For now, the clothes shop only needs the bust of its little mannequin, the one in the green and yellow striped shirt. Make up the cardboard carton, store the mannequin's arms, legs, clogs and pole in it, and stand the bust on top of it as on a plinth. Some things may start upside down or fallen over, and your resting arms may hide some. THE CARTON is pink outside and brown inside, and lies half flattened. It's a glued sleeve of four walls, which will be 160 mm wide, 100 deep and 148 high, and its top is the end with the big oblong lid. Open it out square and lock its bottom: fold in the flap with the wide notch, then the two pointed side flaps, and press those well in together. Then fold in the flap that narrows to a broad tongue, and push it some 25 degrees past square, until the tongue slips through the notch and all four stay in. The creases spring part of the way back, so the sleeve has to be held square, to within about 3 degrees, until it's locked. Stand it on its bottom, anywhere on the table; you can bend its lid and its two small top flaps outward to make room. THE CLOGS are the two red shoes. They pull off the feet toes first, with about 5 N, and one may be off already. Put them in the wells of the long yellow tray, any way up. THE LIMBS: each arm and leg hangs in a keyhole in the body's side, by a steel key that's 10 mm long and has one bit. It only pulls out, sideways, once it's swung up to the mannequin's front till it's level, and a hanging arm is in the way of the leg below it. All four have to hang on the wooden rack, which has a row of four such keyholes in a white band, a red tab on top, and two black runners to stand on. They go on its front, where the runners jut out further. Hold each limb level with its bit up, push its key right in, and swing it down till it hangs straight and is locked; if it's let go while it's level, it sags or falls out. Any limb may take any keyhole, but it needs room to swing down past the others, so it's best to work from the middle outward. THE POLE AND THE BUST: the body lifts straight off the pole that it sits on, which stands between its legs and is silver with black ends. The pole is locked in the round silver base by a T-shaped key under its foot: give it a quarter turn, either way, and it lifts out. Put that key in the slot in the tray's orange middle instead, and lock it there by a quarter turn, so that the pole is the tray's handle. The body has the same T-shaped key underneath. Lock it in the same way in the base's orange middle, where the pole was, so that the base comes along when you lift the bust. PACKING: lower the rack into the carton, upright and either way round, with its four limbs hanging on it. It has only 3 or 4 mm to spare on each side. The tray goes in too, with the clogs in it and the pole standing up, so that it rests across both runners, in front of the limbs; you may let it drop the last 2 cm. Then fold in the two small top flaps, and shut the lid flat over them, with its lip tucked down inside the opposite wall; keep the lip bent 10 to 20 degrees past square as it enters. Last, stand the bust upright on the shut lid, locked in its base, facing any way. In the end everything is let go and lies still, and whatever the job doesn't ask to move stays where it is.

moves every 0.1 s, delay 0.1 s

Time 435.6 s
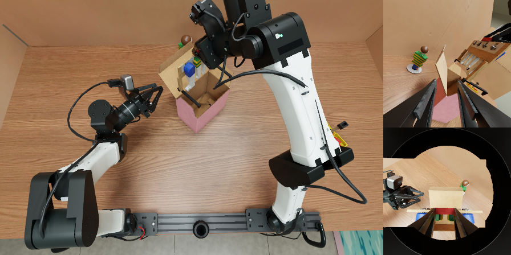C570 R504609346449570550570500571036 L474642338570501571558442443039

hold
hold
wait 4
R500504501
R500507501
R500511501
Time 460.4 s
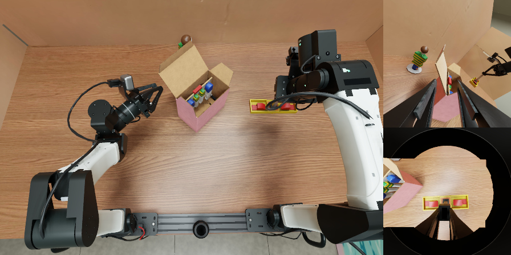C570 R564635327502592540600499498019 L474642338570501571558442443039

R455475503504479502500
R460477502504481502500
R458478501504480503500
R455479500503479503500
R461481500503482503500
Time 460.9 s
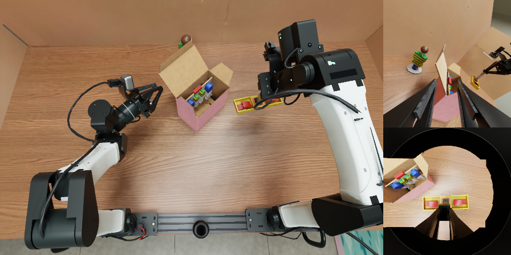C570 R550631329493591540598498521019 L474642338570501571558442443039

R459483499503480503500
R457484497503478503500
R463484497503481503500
R464487495502481503500
R466488495503482503490
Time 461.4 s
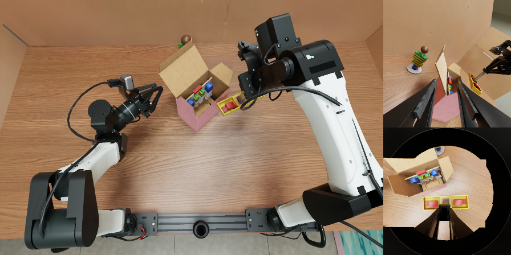C570 R537630329485592537591498542020 L474642338570501571558442443039

R464488495503482503490
R472488495503486504504
R477490496502488504500
R480492496502489504500
R479494497502489503490
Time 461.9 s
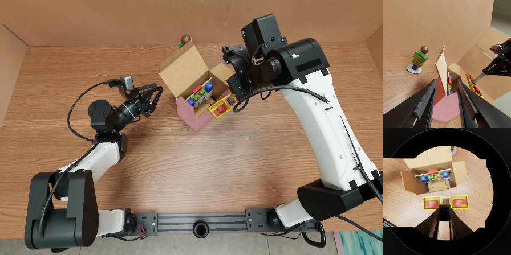C570 R530631328479592533583499555020 L474642338570501571558442443039

R480494497502490503490
R481494498502491504504
R482494498502492504500
R481495497501492504500
R482496496501492503490
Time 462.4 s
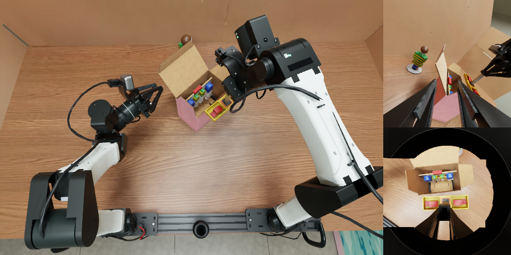C570 R527633329477592531579498562020 L474642338570501571558442443039

R484495496501493503490
R487492497501495504504
R489491497502496504500
R489491497502497504490
R489490497502497504490
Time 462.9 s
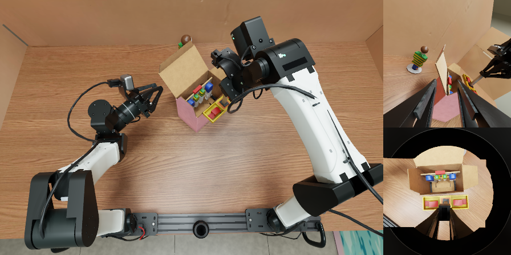C570 R525634329476592530577498564020 L474642338570501571558442443039

R490491496501497504504
R491491496501497503500
R494491498502498503490
R497492499
R499494499501500501504
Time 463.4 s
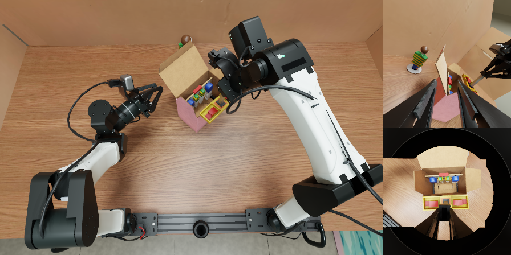C570 R522633328473592530575501566020 L474642338570501571558442443039

R500494500
R501496500501500500490
hold
R501500498500500500504
R501500498
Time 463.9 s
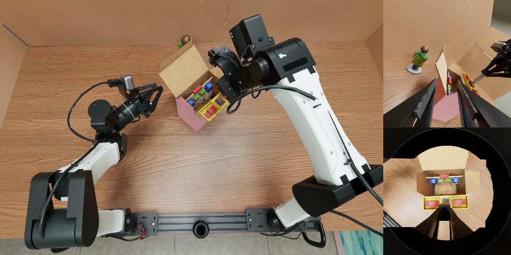C570 R522632328472591531575500566020 L474642338570501571558442443039

R501500498500500499490
R501500498
R501500499500500500504
hold
R502500499500501500490
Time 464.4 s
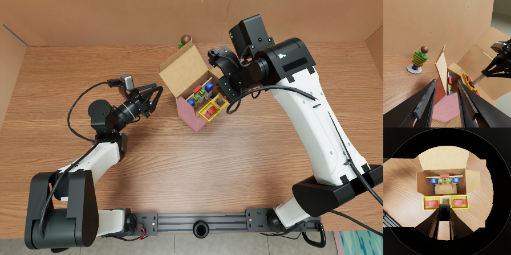C570 R522632328472591531575500567020 L474642338570501571558442443039

hold
R501500499500501500504
hold
R501501500500501500490
hold
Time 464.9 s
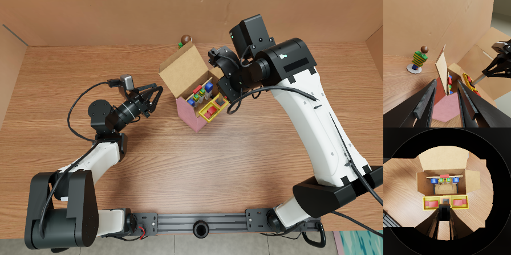C570 R522631328472591531575500567020 L474642338570501571558442443039

R501501501500500499504
hold
R501500501500500500490
R496501506
R492501511500500500504
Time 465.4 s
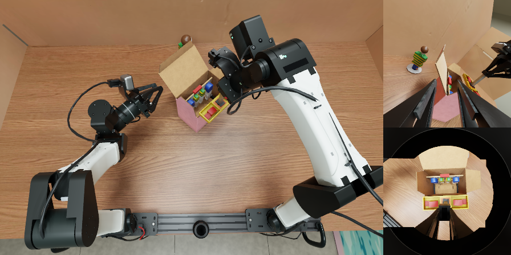C570 R522632327472591531575500567020 L474642338570501571558442443039

R487501516
R484504519499500499490
R484510517497501499490
R486510516497501499504
R488508513
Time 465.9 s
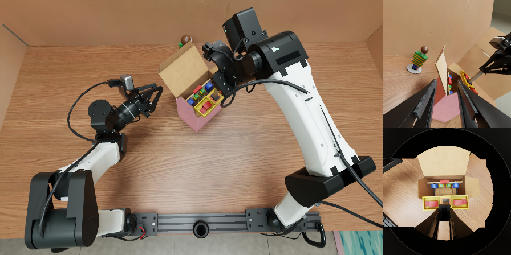C570 R518631332471591531574500567020 L474642338570501571558442443039

R491506510499501499490
R492507509
R492507510498501499504
R491509511
R491510512498501499490
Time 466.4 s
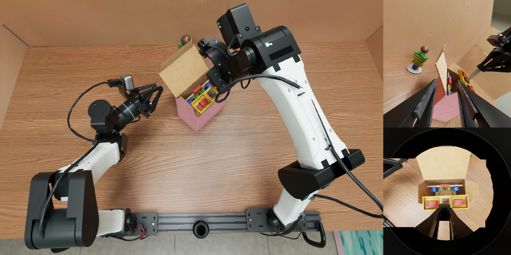C570 R516630335471590532574500567020 L474642338570501571558442443039

R492510510
R494508507498501499504
R495508505
R496508505498501499490
R496508505
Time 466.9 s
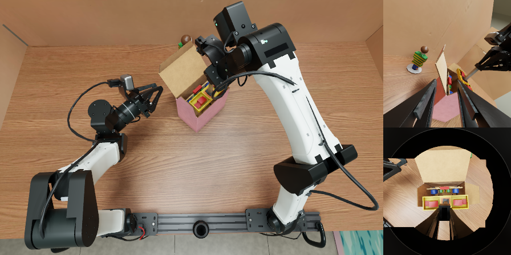C570 R514631336471590532575500567020 L474642338570501571558442443039

R496509505498500499504
R497508503
R498505502499500499490
hold
R499499500500500500504
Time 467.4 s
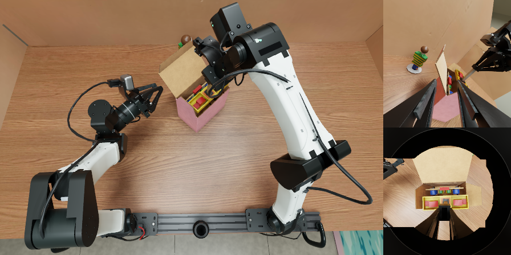C570 R513633337472591530575500567020 L474642338570501571558442443039

hold
R500500500500500500490
hold
R500501500500500500504
R500504500
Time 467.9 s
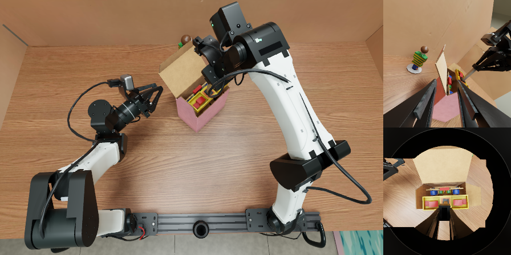C570 R513632337472591531575500567020 L474642338570501571558442443039

R501507499499500500490
R501509498
R502509497499500500504
R502507497
R503503496501500500490
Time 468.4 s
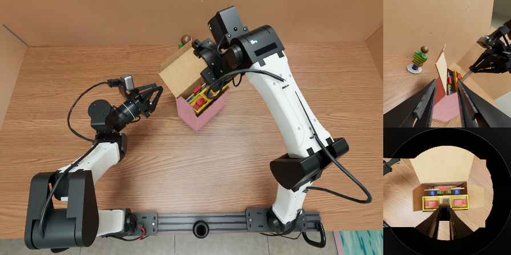C570 R513638338473592529575501566020 L474642338570501571558442443039

R504499495
R503497495503500501504
R503495494503500502500
R503494494503500502490
R503494494503500502490
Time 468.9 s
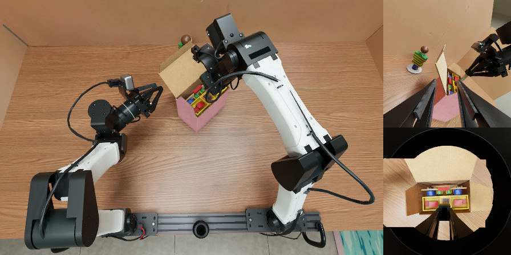C570 R513642338474592528575501566020 L474642338570501571558442443039

R503494494503500502504
R503495494503500502500
R503495495503500501490
R503495495503500501490
R503495495503500501504
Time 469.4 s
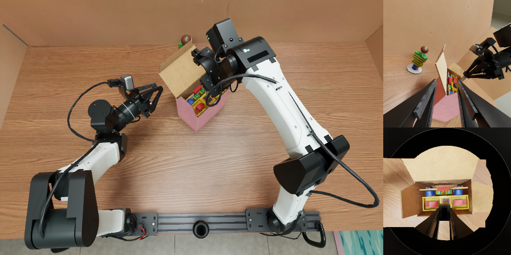C570 R513645338474592528575501566020 L474642338570501571558442443039

R503496494503500502500
R503494494503500502490
R503495494503500502490
R503495495503500502504
R503495494
